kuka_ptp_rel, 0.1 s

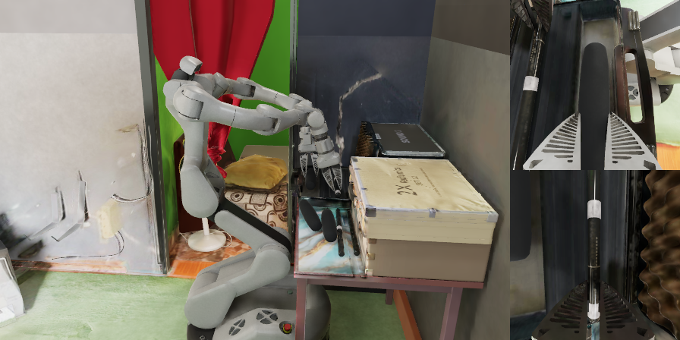R joints -12 12 -86 -56 -9 -69 61, 344 117 72, 33 -1 -95, 95 -3 33, 18. L joints 39 80 58 -103 -12 13 -66, 230 312 54, 11 -32 -94, -99 3 -13, 44. Base. Camera 180 -1789 840, -10 93 -34, 99 11 0

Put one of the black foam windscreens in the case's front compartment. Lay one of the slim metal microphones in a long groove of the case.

R: PTP_REL {A1 -0.12, A2 0.02, A3 0.03, A4 0.05, A5 0.00, A6 0.04, A7 -0.12}
R: GRIP(28.5)
L: PTP_REL {A1 0.21, A2 0.08, A3 0.06, A4 -0.13, A5 0.12, A6 0.02, A7 0.52}
L: GRIP(56.7)
